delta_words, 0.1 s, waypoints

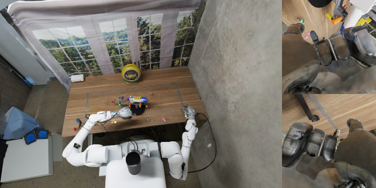R 394 1299 673, -36 79 49, -76 6 -65, 26, tips -36 -147 238, -35 -184 238, -11 -149 138, 8 -150 135, 28 -154 126. L -92 1244 569, 32 90 29, 77 -43 47, 18, tips -51 153 231, -49 178 231, -27 152 133, -6 155 129, 17 164 122. Camera 1406, -1 84 55, 100 1 0

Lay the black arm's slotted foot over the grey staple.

R left 2 away 11 tipnear 7 cw 10 close 1t500500500i500500500r500500500 L right 0 tipaway 0 open 2t500500500i500500500r500500500
